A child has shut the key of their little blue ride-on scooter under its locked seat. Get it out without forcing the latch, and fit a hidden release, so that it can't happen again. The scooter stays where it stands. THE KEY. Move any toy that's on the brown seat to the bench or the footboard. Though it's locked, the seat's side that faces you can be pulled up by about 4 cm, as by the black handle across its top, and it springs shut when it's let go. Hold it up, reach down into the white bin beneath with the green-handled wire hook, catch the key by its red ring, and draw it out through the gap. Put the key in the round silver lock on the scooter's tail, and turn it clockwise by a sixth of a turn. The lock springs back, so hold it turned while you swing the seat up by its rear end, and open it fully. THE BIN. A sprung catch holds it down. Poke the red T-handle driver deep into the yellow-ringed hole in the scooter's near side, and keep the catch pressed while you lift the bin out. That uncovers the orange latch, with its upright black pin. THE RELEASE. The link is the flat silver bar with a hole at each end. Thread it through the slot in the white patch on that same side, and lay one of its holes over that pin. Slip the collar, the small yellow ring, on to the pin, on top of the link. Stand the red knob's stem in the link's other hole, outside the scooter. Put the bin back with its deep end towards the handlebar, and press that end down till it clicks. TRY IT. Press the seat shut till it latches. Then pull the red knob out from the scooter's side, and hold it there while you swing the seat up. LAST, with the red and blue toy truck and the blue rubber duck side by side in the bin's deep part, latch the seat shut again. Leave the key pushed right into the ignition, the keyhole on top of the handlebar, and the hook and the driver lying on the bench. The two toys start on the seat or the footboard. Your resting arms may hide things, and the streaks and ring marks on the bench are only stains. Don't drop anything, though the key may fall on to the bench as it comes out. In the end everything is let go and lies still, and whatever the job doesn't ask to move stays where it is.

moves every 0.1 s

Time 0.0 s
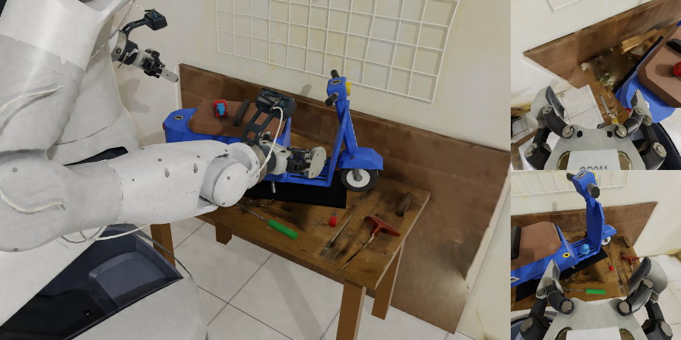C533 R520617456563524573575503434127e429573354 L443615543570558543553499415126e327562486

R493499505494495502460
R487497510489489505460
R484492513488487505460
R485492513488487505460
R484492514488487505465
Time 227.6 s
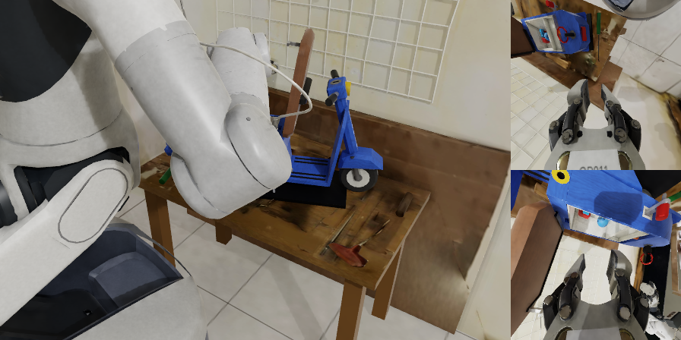C533 R492615488504570572403519486039e489569364 L416596539537590478411542519020e323504537

R501493471501496490500
R502492471501496490500
R502490468502495488500
R502493471501496489500
R499497483500497495500
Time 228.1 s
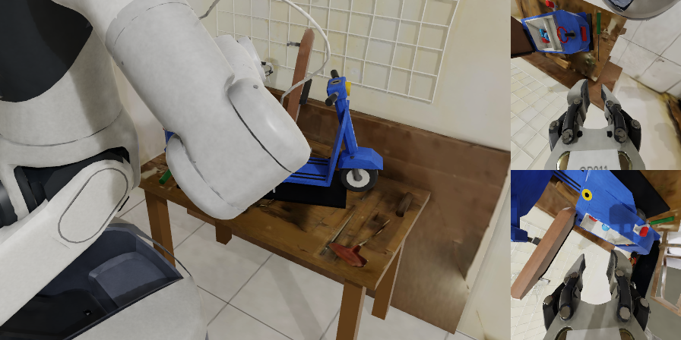C533 R494611474511567574409537480039e492556349 L416596539537590478411542519020e323504537

R499498492500498498500
R500498496498486484500e501495497
R500499499495473469500e505494500
R500500499494469466500
R499499500494469467500
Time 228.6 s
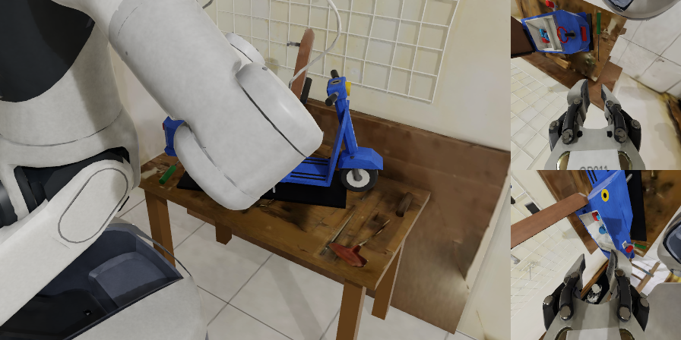C533 R494610473511567574447567448039e494552348 L416596539537590478411542519020e323504537

R500500499494469467500
R499500500494469466500
R500501499493469466500
R499500499493469466500
R501499500494469466500
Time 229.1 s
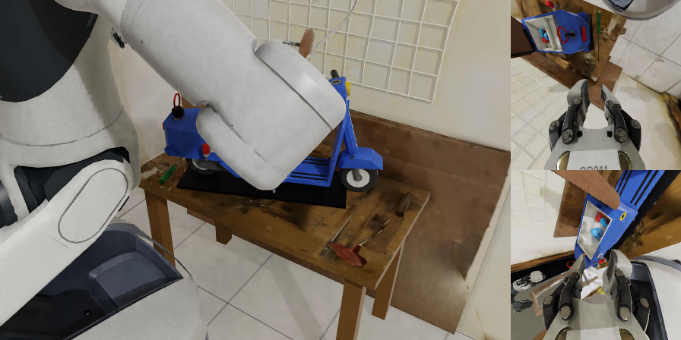C533 R494609473512568572533566433039e499548350 L416596539537590478411542519020e323504537

R499500500494469467500
R500500499494469466500
R499500499494469466500
R499500499494469466500e505495503
R499500500493469467500e504497502
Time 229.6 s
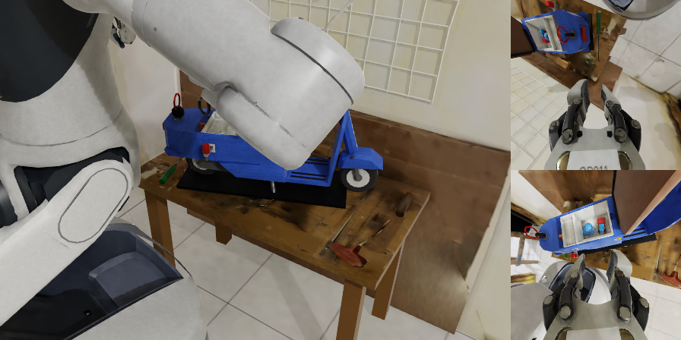C533 R493610473513568572593515468039e503543352 L416596539537590478411542519020e323504537

R513491496499477481500
R528480495506484495500
R543477492507487496500
R542477492507486496500
R542477492508486497500
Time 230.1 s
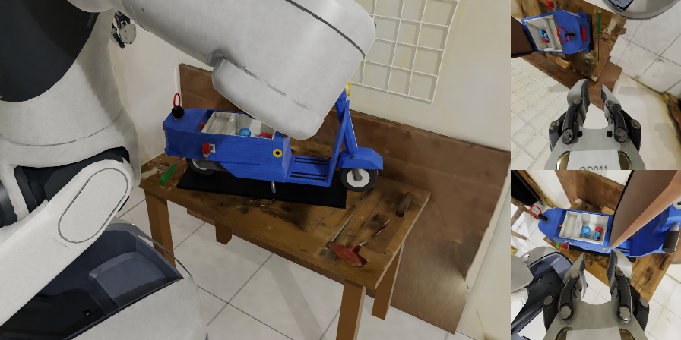C533 R505600470494560580600506503039e503532346 L416596539537590478411542519020e323504537

R543477493508487497500
R542477493507487497500
R541477493507487497500
R538480502507489497500
R533483510506490497500
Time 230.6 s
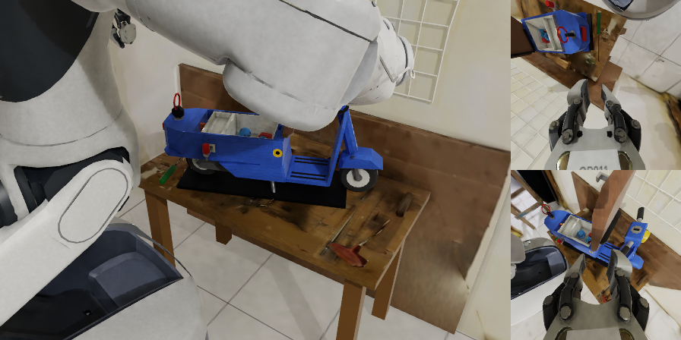C533 R522590468475550583596501528039e505532348 L416596539537590478411542519020e323504537

R522488524503495498500
R516493532
R507495531
R505497516
R504497513
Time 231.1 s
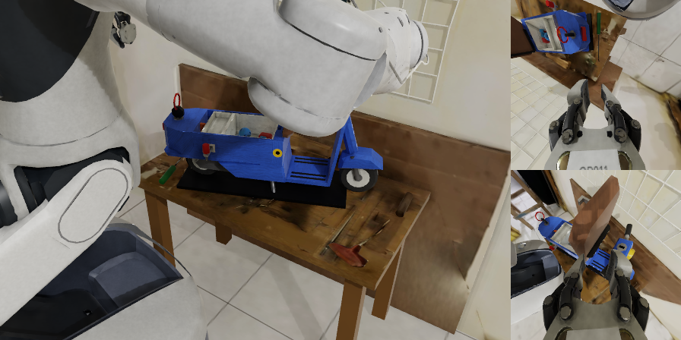C533 R528588479474549583595499531039e509538358 L416596539537590478411542519020e323504537

R504498516
R503497517
R503498513
R503499510
R502499509
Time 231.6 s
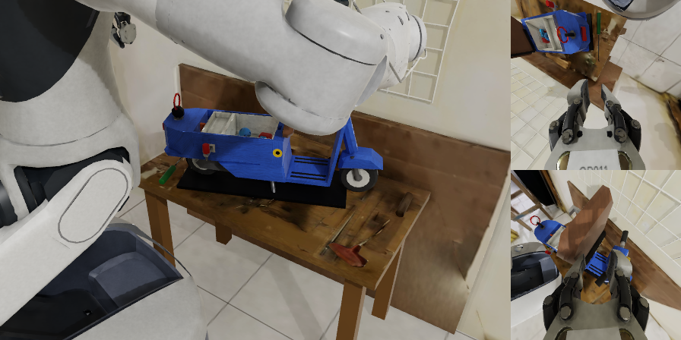C533 R529587486474549583595499531039e511541363 L416596539537590478411542519020e323504537

R502499508
R502498508
R502499508
R501499507
R500500503
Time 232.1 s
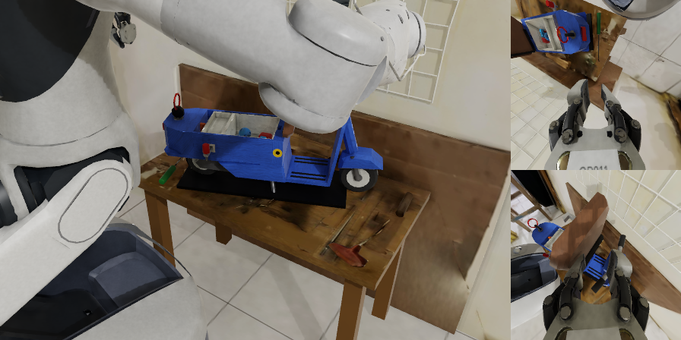C533 R530587489474549583595499530039e512542366 L416596539537590478411542519020e323504537

hold
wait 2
R486497503
R471493506
R467493505
R465494505
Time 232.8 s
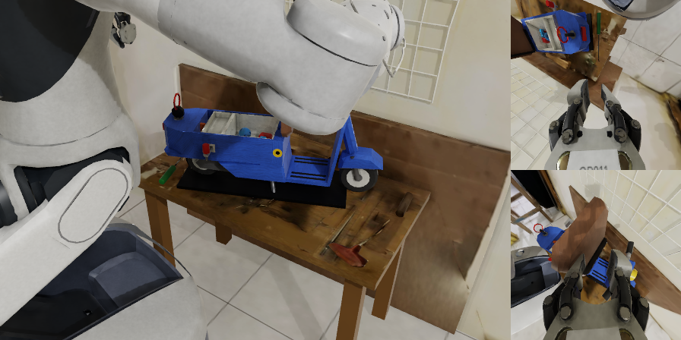C533 R521585491475549584596498529039e511542364 L416596539537590478411542519020e323504537

R464496506
R465497506
R465500506
R463503506
R465504505
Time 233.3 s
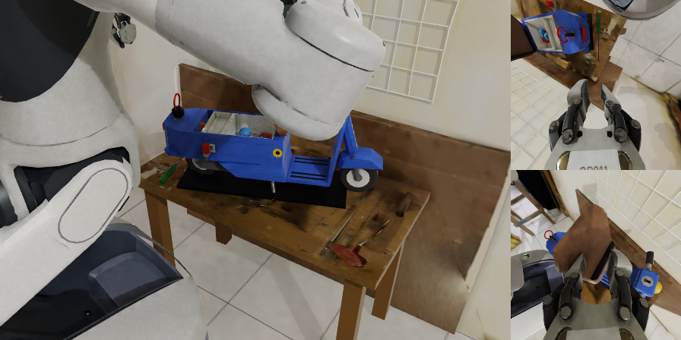C533 R505585495476549584596498529039e510543363 L416596539537590478411542519020e323504537

R465507505
R464510506
R466509505e495514504
R467512505e494516505
R468515506
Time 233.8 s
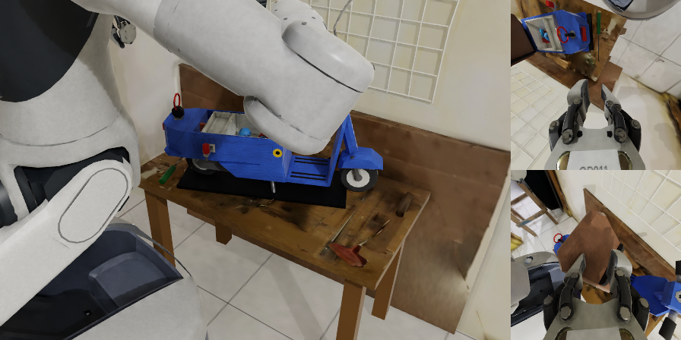C533 R492589497475549583596498529039e509548365 L416596539537590478411542519020e323504537

R470514505
R470517504
R471521505
R473521503
R476524503
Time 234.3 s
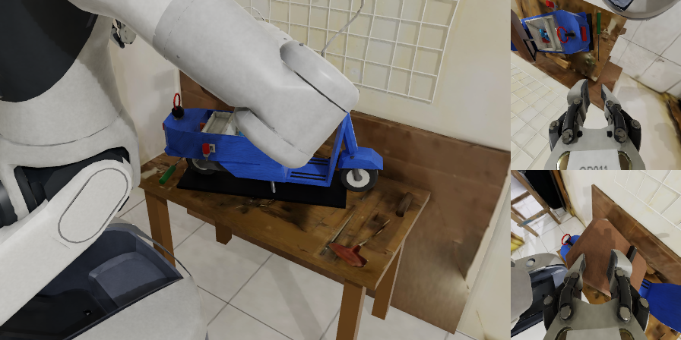C533 R478598500475549583595498530039e506554369 L416596539537590478411542519020e323504537

R478528504
R480526502
R484524501
R487523502e489514504
R488522501e489514503
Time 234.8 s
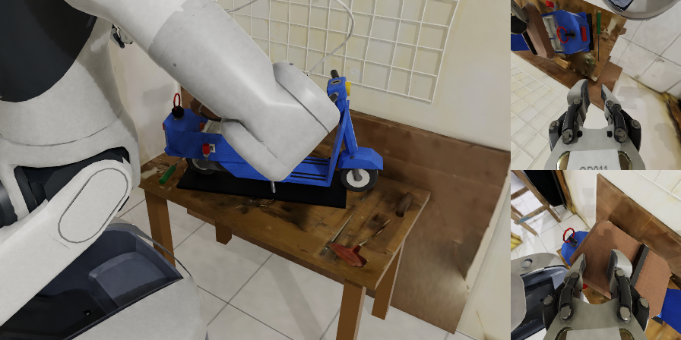C533 R470611502474549583595498530039e502562373 L416596539537590478411542519020e323504537

R492514501
R496511501
R496510501
R496511500
R497507499
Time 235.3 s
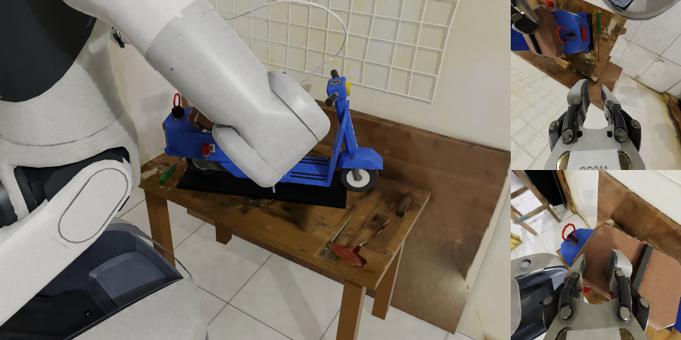C533 R468616503474548584595498530039e500564374 L416596539537590478411542519020e323504537

R497507499
R497509499
R496510499
R496510499
R496509498
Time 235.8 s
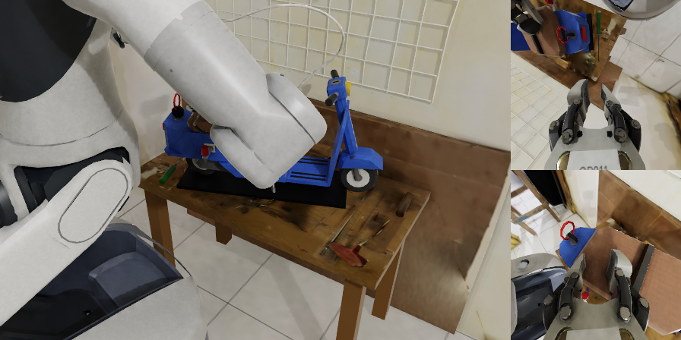C533 R467619503474548584595498530039e499565375 L416596539537590478411542519020e323504537

R497507498
R498504498
R498504498
R499504498
R499504498
R499504498
R499504498
R499504498
R499504498
R499504498
R499504498
R499504498
R499504498
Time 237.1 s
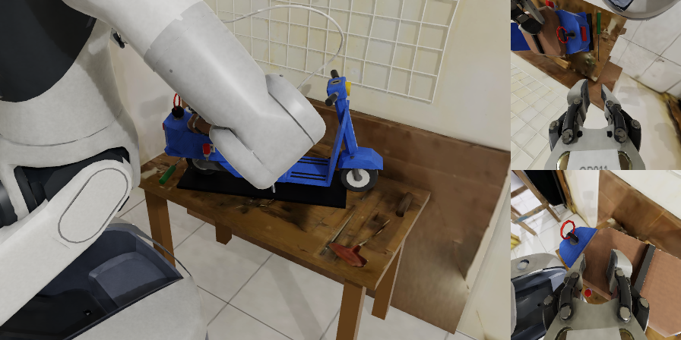C533 R467619503474548584595498530040e499566375 L416596539537590478411542519020e323504537

R495491499499500501486
R490478500499500501486
R487476503498504500491
R488480506496508499500
R483487507493510500500
